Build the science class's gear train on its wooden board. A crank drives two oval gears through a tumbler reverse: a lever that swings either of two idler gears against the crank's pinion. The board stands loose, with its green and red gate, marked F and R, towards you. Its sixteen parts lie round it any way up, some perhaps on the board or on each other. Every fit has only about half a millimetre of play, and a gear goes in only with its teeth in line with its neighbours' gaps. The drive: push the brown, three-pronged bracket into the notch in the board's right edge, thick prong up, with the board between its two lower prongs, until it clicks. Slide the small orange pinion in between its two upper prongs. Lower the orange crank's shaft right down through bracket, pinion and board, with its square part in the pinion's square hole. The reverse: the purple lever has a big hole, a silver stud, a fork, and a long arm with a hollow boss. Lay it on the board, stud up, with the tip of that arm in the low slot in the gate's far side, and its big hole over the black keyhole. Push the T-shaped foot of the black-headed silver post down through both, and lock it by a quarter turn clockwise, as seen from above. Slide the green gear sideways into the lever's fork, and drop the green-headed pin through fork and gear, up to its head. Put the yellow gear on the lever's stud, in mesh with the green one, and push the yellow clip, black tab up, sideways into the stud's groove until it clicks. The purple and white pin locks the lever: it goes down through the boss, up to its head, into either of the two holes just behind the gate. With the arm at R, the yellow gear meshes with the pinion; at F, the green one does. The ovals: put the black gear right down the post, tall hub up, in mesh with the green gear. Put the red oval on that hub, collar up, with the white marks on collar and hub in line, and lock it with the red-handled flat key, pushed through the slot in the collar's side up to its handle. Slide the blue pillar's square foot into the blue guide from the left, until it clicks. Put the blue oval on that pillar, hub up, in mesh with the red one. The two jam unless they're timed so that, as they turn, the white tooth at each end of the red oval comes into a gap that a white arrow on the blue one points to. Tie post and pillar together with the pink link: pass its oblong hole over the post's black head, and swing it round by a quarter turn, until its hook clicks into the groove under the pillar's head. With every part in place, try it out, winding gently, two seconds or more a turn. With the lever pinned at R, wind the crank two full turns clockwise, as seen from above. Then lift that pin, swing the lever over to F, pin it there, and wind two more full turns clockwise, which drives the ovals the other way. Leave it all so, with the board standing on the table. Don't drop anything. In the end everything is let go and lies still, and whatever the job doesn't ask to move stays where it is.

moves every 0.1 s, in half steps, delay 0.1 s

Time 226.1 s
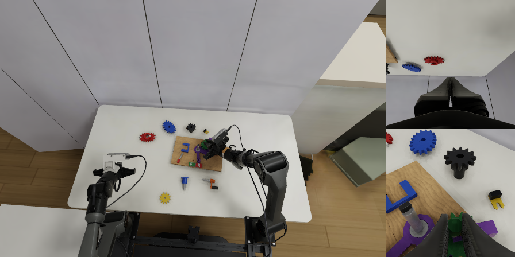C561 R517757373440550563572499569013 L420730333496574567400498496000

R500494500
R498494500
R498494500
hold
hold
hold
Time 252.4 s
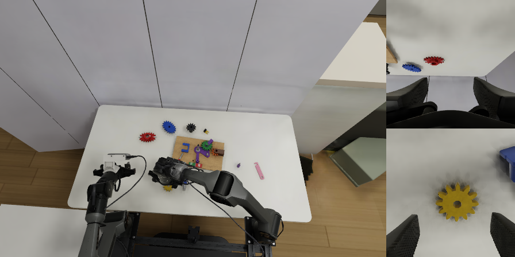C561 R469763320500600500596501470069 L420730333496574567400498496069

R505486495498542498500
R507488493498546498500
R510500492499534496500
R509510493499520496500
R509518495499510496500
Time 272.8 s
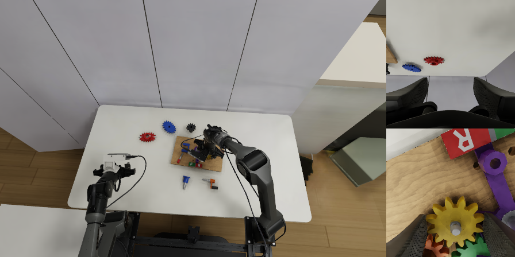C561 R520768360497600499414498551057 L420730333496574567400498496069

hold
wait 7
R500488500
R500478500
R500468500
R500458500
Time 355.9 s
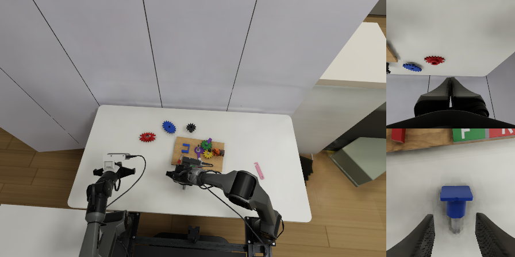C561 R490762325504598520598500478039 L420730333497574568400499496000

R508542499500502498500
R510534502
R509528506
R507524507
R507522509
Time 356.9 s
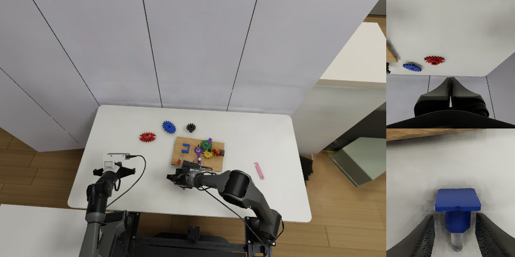C561 R490771324504598519597500478039 L420730333497574568400499496000

R507512509
R507508507
R507502507
R507502507
R507502507502500498460
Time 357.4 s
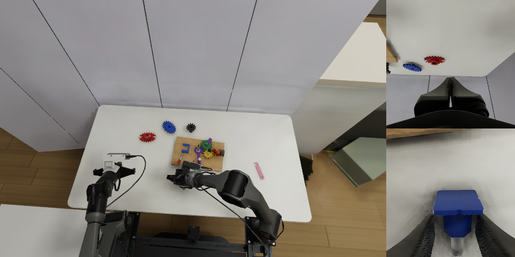C561 R490773324505598519597500478039 L420730333497574568400499496000

R507500507502500498460
R507502505502500498476
R505502505502500500477
R506502503500500500477
R506502503500500498477
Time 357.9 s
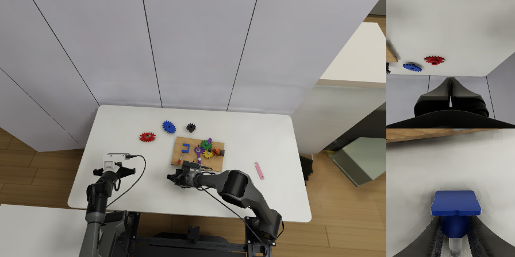C561 R490773325504598520598500478023 L420730333497574568400499496000

R506502503
R504502501
hold
hold
hold
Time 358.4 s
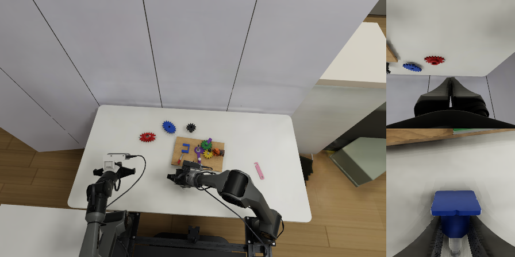C561 R491773325504598521598500478023 L420730333497574568400499496000

hold
R502478500
R502454500
R536434502
R562416503502500502490
R581434504
R585460500503500505490
R581478502
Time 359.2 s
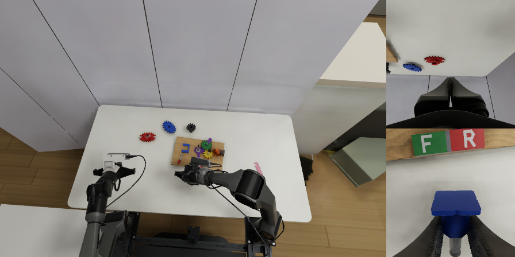C561 R503764326507598521597498477023 L420730333497574568400499496000

R554482505505498507490
R549484509505498507490
R556486508505500507490
R568490508505502507490
R554490507503500507490
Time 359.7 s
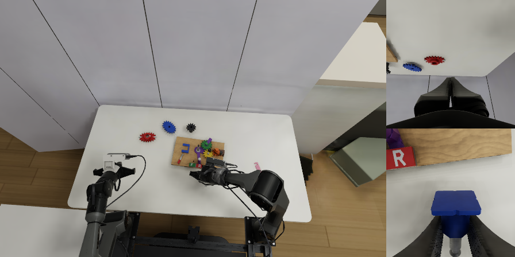C561 R519763326508597521597498475023 L420730333497574568400499496000

R551492509503502507490
R557496510505504507490
R567500510505508507490
R551498509505506507490
R549502509503508507490
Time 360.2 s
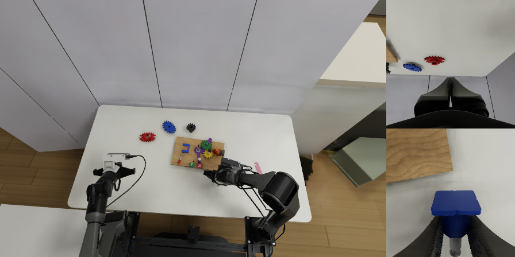C561 R535765326508598520595498470023 L420730333497574568400499496000

R547504508501508504490
R547506508501508504490
R539506509501508504490
R523500510503504505490
R510504510505502505490
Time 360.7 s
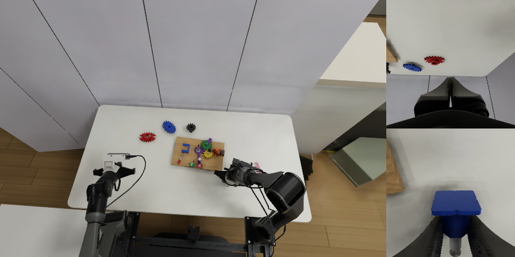C561 R547768326510598518593497463024 L420730333497574568400499496000

R503508509505500505490
R499510508503500505490
R497510506
R495510505
R493512505
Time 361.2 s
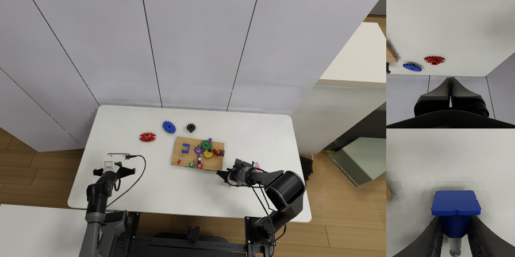C561 R549770327509598519593499462024 L420730333497574568400499496000

R493512505
R491510505
R491510507
R491506505
R491502505
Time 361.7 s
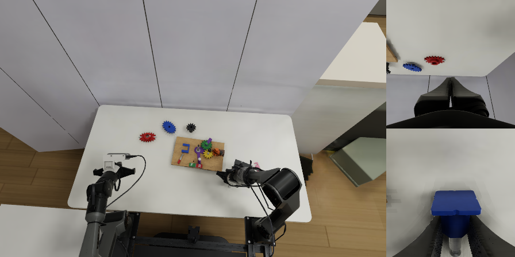C561 R549773327509598519593499462024 L420730333497574568400499496000

R491500503
R491500503
R491502503502500502517
R491500503502500502517
R491500503502500502513
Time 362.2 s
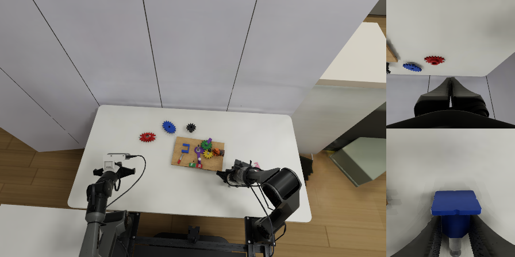C561 R549773327509598519592499462032 L420730333497574568400499496000

R496498501
hold
hold
hold
hold
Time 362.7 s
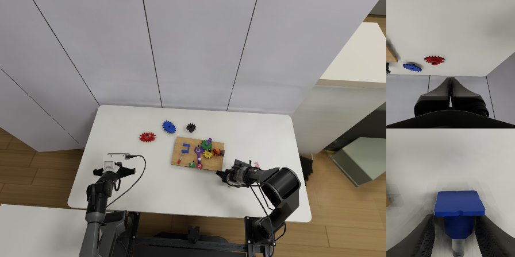C561 R548773327508598520592500462039 L420730333497574568400499496000

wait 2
R498492502
R498486502
R498482502
R498478502
R500470500
R500464500
R500460498501490496500
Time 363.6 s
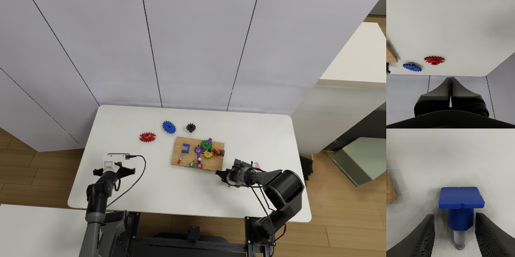C561 R548770327507598520593501462039 L420730333497574568400499496000

R501458496499480492500
R501468496500466488500
R501480496500460486500
R500488498499456484500
R500490500499454482500
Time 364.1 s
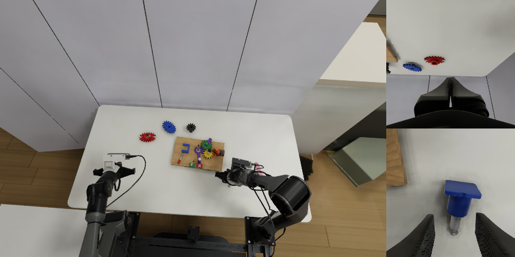C561 R547765326509597521598495480039 L420730333497574568400499496000

R502490500499452480500
R502490502501452480500
R502492502501452480500
R502492502499452480500
R504492501499452480500
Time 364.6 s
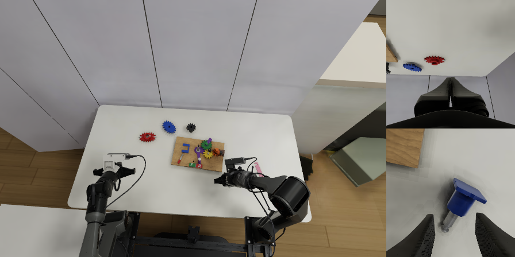C561 R547764325513596525598483513039 L420730333497574568400499496000

R506494499497454479500
R506494499498454477500
R507494497498454477500
R507496497498452477500
R507496497498452475500
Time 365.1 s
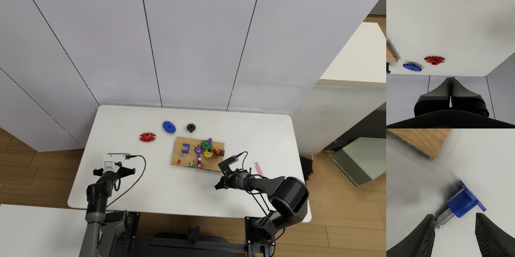C561 R547763325516595529585472544039 L420730333497574568400499496000

R509496497496454475500
R511498496496454475500
R511498496497454473500
R511498496497454473500
R513500496497470479500
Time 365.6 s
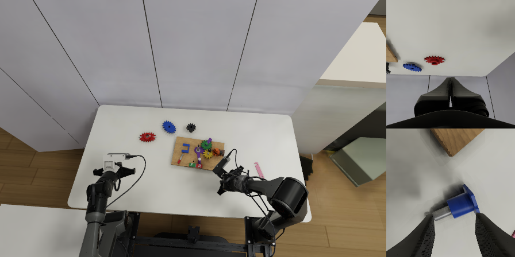C561 R547762325518592533562463569039 L420730333497574568400499496000

R513502496498484487500
R513502496497496491500
R511502498497498493500
R511502498499500494500
R509502497
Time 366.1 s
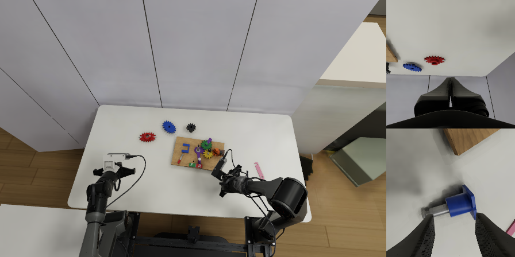C561 R547762325520592535552460576039 L420730333497574568400499496000

R507502497
R504500499
hold
hold
hold
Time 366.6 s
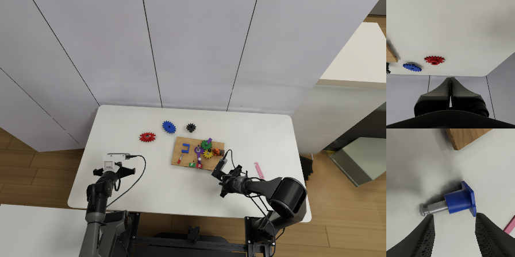C561 R548762325522591534551459576039 L420730333497574568400499496000

hold
R500500500499486494500
R500498500498470486500
R500498498497458479500
R502498498496454477500
R503498496496454475500
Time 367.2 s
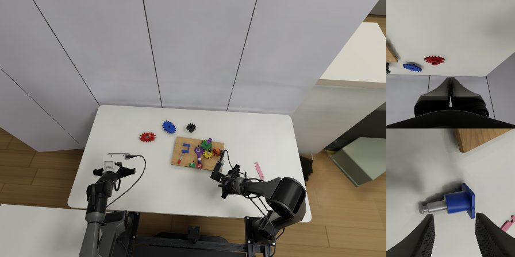C561 R548762325523590537537457582039 L420730333497574568400499496000

R502498498496454475500
R502498498496452475500
R504498499494452475500
R505498497495454473500
R503498496497454473500
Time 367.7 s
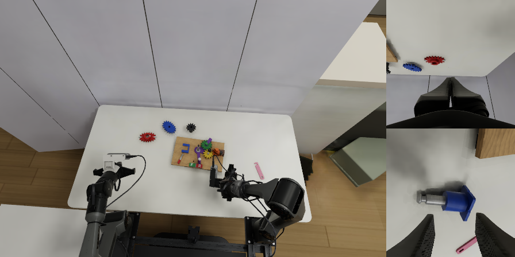C561 R548761325524587542502456590039 L420730333497574568400499496000

R502498498497454473500
R502498498497454473500
R504498499497454473500
R504498499495454471500
R504498499495456471500
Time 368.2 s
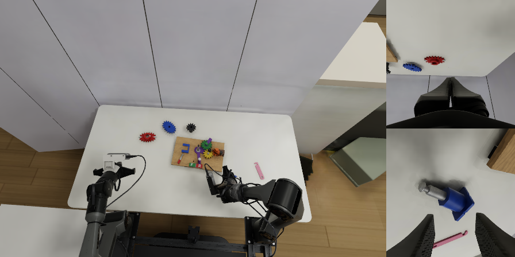C561 R548760324525584548466462586039 L420730333497574568400499496000

R502496498497456471500
R504496499497456471500
R504498499497456469500
R504498499497456469500
R504498499495456469500
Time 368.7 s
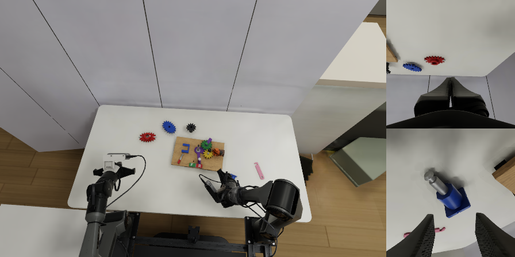C561 R548760324526581553436473572039 L420730333497574568400499496000

R504496499495456469500
R504496499497458469500
R504498499498458467500
R504498501498458467500
R506504503498468475500
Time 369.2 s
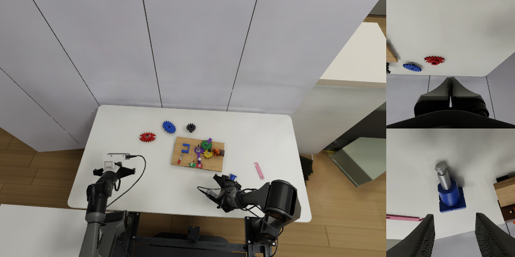C561 R547759324525577559414489550039 L420730333497574568400499496000

R505510505499480484500
R505514507500488490500
R505516507499492494500
R505514505499494496500
R502512502
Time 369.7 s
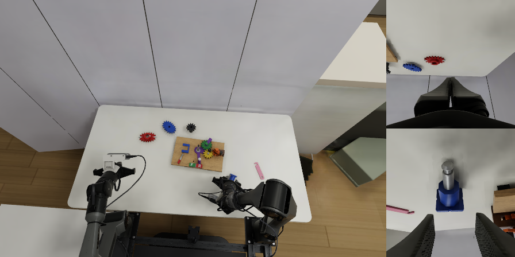C561 R548760326525574562408499538039 L420730333497574568400499496000

R502508500
R502506498
R504506499
R504506499
R502504498
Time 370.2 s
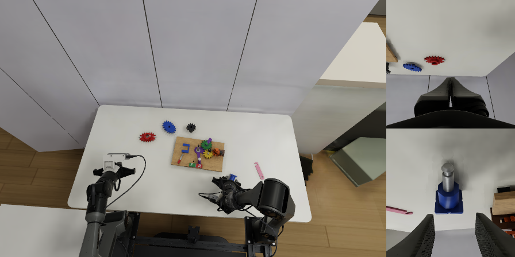C561 R548761326525574562407500537039 L420730333497574568400499496000

hold
hold
hold
R509518506
R514534511
R516538515
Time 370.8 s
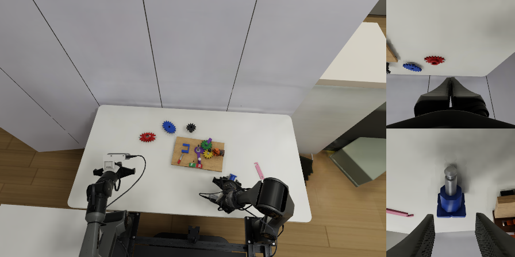C561 R549763326525575562407500538039 L420730333497574568400499496000

R506526511
R502520511
R501520508
R503520509
R501518508
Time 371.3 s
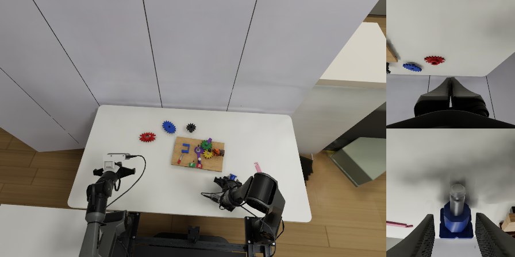C561 R551769328525575562407500537039 L420730333497574568400499496000

R499514506
R499512506
R499512508
R499512508
R499510504500502502500
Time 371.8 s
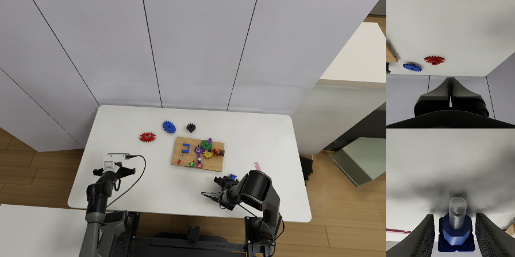C561 R551772330525574562407500537039 L420730333497574568400499496000

R500510498
R499510494
R499510494
R499510494
R499510494
R499510494494500499461
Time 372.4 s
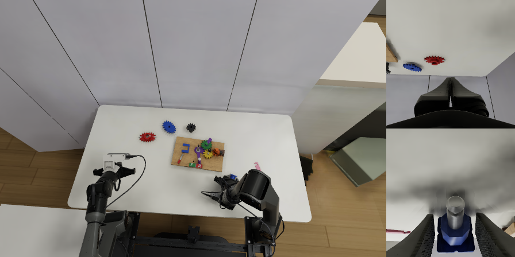C561 R551772331525574563408498538039 L420730333497574568400499496000

R499510494494500499461
R499510494494500499476
R501510494496500499477
R501510494496500499477
R501510492496500499477
R501510494
R499510494
R499510494
R499510494
R499510494
R499510494
R501510494
R501510494
R500480498498500500490
R498452502500500502490
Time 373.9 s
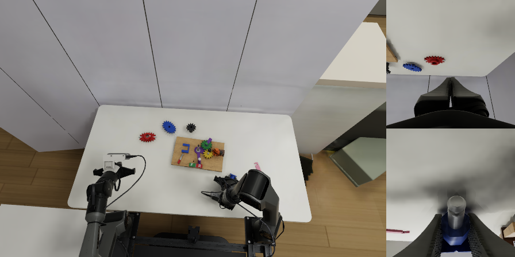C561 R551772331524574563407499538024 L420730333497574568400499496000

R489440502498508512490
R483436503498516522490
R471458503497524532490
R463476504496526538490
R457486505495528542490
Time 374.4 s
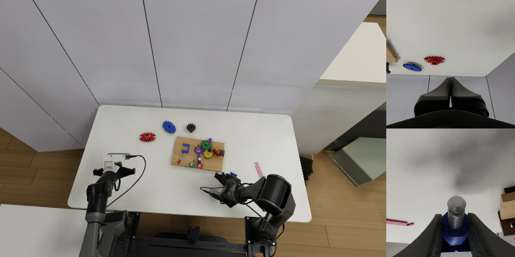C561 R549764330522579558411492545024 L420730333497574568400499496000

R454488506494530544490
R452486508494532546490
R450486508492532545490
R448486507492532545490
R448486507492530545490
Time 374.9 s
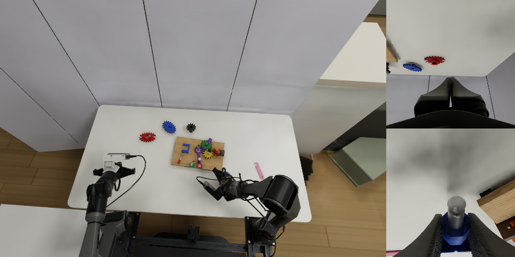C561 R542765329511587549426474562024 L420730333497574568400499496000

R446488507490530545490
R446488507490532545490
R442486506490532547490
R442484506490532547490
R439482510490530547490
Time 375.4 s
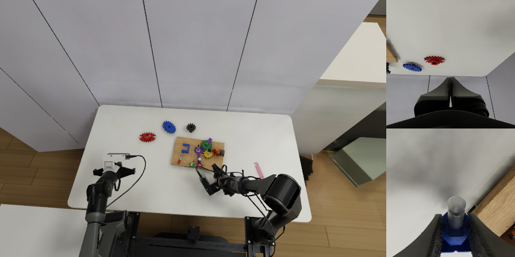C561 R534766329496592540449464578024 L420730333497574568400499496000

R437482510490530547490
R429482510488528547490
R423482509488524547490
R411484509488512549490
R401484509491502551490
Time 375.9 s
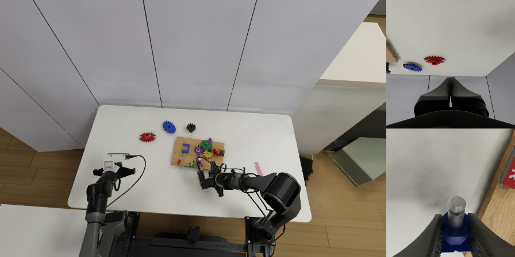C561 R522766328477592533476462589024 L420730333497574568400499496000

R425484509496498536490
R423482509496498538490
R417482510493502543490
R413482509488510549490
R417478510486518548490
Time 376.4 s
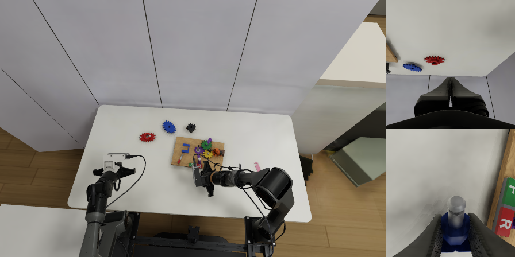C561 R508767328454585526485464592024 L420730333497574568400499496000

R423476513482526546490
R427476514482528544490
R425476513482528544490
R423476513482528546490
R419476510484528546490
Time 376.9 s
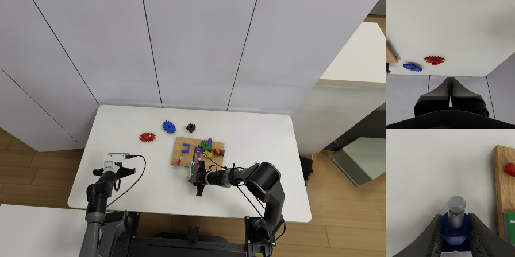C561 R495768328437574525510476597024 L420730333497574568400499496000

R417474510484528546490
R423472511487524542490
R429470512489522539490
R437476511492518535490
R445480511495516532490
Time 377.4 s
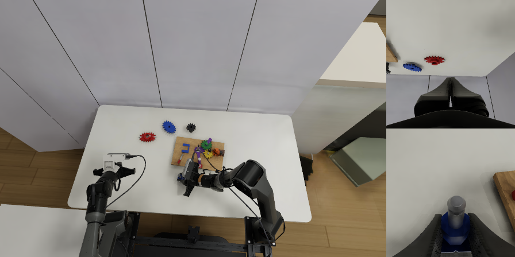C561 R483768328426560529531493595024 L420730333497574568400499496000

R458480509498512524490
R468486509501508516490
R476490508504504513490
R478492508504502511490
R481488507505502509490
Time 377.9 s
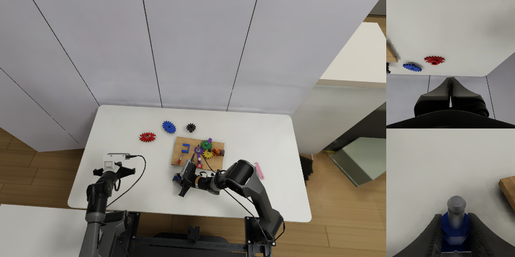C561 R478770329423555532538500593024 L420730333497574568400499496000

R483488507505500509490
R485494506505500507490
R485498506505500507490
R489498504
R491496505
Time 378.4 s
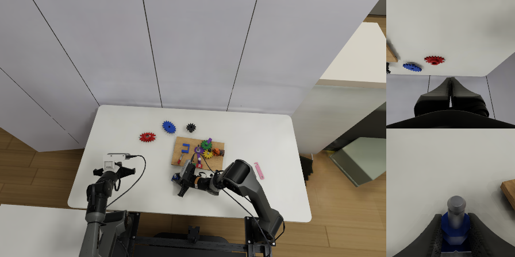C561 R477771329420551533538500593024 L420730333497574568400499496000

R493498503
R493496503
R493496503502500500517
R493496503502500500517
R493496503500500500514
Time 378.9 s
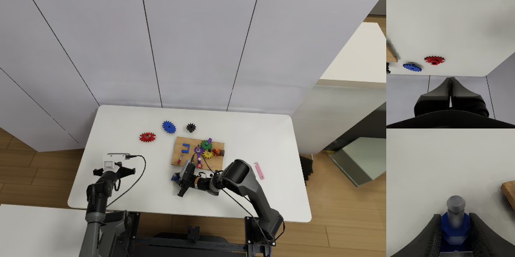C561 R477771329420551533538500593032 L420730333497574568400499496000

R493492503
R494492501
R496492499
R496492499
R498494502
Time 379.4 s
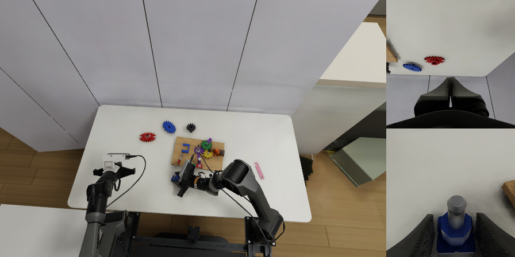C561 R476772329421551533538499593040 L420730333497574568400499496000

R498494502
R498494502
R500494502
R500496502
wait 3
R509486497
R517472495
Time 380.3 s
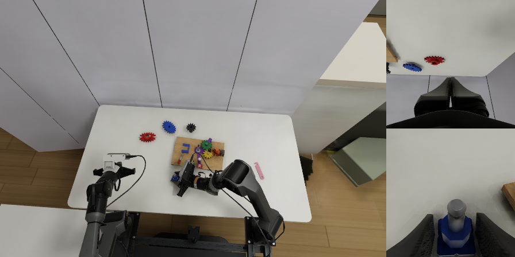C561 R476771330420551533538500593040 L420730333497574568400499496000

R528456489
R537448484
R529448485485508493500
R516448489471516489500
R509462493460524483500
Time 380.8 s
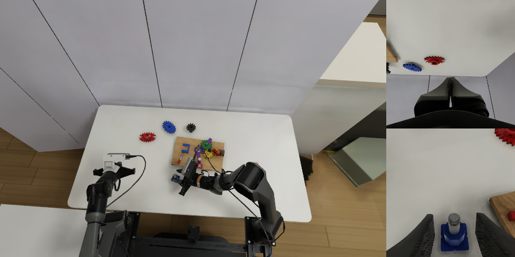C561 R479758329421551534541502591040 L420730333497574568400499496000

R501472494459524481500
R499484496464526475500
R499492496467524470500
R499498494476518461500
R501500496481514456500
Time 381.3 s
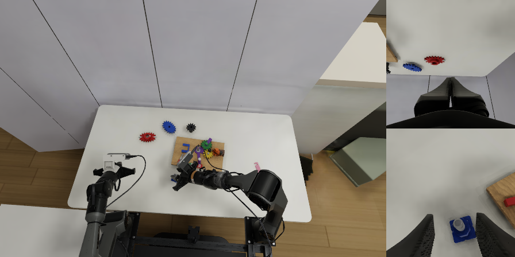C561 R479752328436570532558516580040 L420730333497574568400499496000

R503504496482516460500
R505508497479522466500
R505518495475532469500
R507528495475534469500
R507532495476538472500
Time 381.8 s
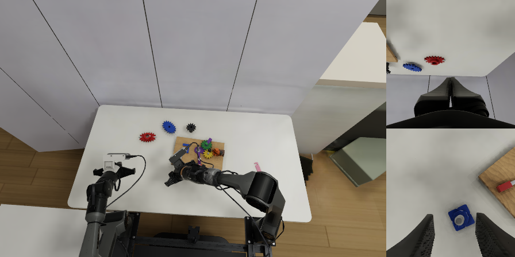C561 R477750329459586530573511568040 L420730333497574568400499496000

R507532495479538470500
R507536495481538470500
R509540497483536469500
R509534497488524476500
R511532498493514483500
